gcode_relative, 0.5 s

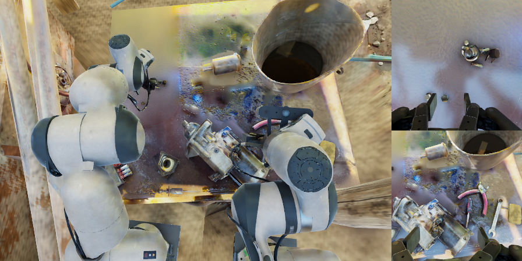R 343 -150 388, 44 1 -90, 1 -100 0, 89. L 608 320 65, 0 -1 -100, 13 -99 1, 47. Camera 94 3 1139, 32 6 -95, 11 -99 -3

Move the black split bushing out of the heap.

T1 G91 G1 X0.0 Y0.0 Z0.0 A0.0 B0.0 C0.0 S88.7
T2 G91 G1 X50.0 Y-15.8 Z-0.1 A0.0 B0.3 C20.8 S46.2
